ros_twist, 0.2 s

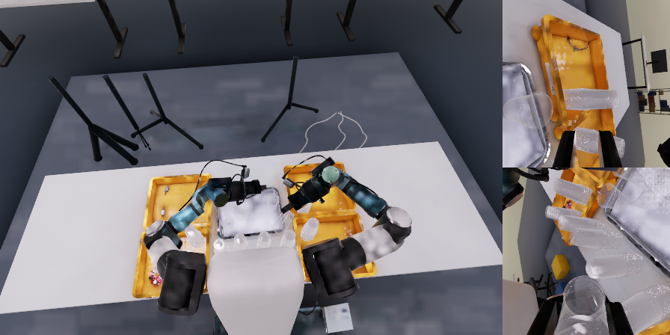R 268 -152 301, -26 76 -59, 44 -45 -78, 45. L 404 -65 241, 25 -85 -47, -17 -51 84, 20. Camera -145 6 1334, 52 -2 -85, -9 -100 -2

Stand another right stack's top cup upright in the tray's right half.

right_twist: {linear: {x: 0.038, y: 0.000, z: 0.002}, angular: {x: 0.30, y: 0.29, z: -0.62}}
right_gripper: {position: 0.043}
left_twist: {linear: {x: -0.005, y: 0.013, z: 0.015}, angular: {x: -0.37, y: 0.08, z: 0.01}}
left_gripper: {position: 0.020}
